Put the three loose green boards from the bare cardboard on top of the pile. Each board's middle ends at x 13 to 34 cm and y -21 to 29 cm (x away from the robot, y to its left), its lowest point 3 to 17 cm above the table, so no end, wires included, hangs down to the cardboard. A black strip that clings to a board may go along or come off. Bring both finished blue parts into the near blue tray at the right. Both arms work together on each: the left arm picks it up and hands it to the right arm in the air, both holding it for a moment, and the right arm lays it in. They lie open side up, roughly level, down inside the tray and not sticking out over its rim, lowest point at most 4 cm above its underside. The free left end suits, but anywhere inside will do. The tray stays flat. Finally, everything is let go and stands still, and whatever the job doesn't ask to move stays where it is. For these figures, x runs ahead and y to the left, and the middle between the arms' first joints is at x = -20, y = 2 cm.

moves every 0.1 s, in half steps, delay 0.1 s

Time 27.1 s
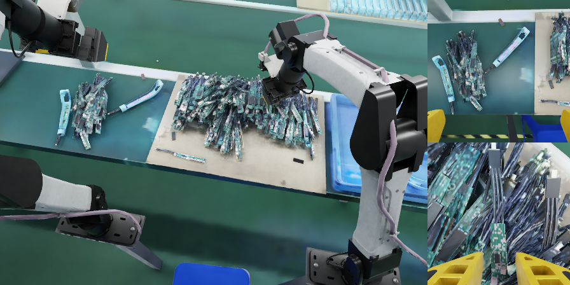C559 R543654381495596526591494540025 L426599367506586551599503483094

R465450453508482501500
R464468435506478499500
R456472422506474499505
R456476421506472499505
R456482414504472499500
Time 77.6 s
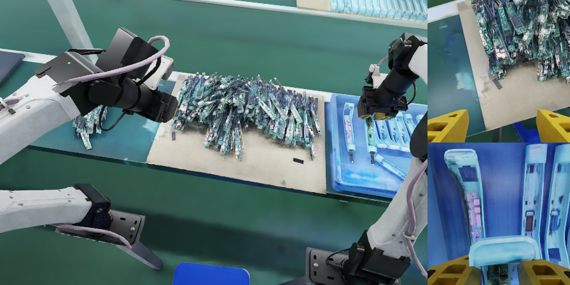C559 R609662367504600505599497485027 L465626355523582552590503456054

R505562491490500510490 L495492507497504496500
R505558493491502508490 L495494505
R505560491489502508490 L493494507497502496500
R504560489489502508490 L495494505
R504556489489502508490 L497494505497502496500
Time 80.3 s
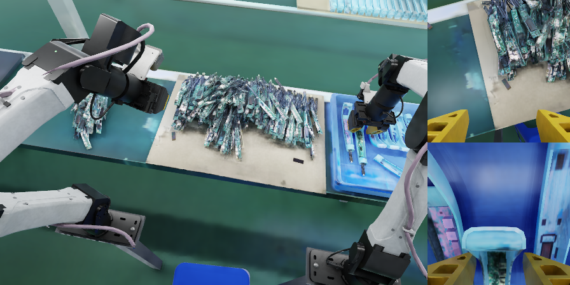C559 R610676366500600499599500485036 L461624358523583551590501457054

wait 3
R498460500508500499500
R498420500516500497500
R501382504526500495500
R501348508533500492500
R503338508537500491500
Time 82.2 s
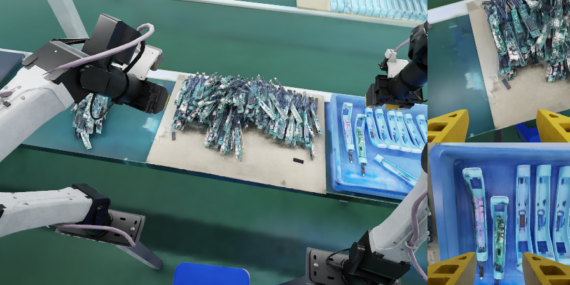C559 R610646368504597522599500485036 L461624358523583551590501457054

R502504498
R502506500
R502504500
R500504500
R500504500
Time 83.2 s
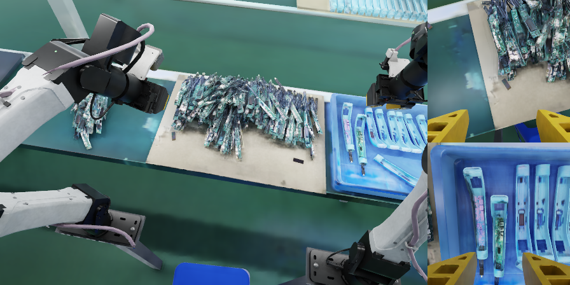C559 R610646367504597522599500485036 L461624358523583551590501457054

R500504500
hold
R500504500
hold
hold
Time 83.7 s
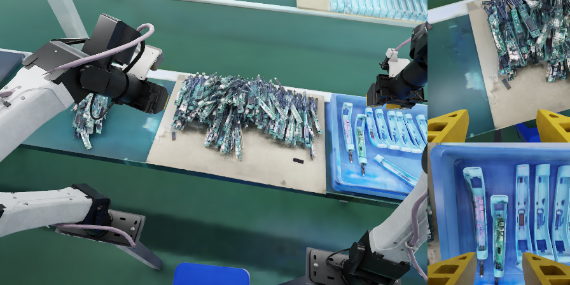C559 R610646367504597522599500485036 L461624358523583551590501457054

done
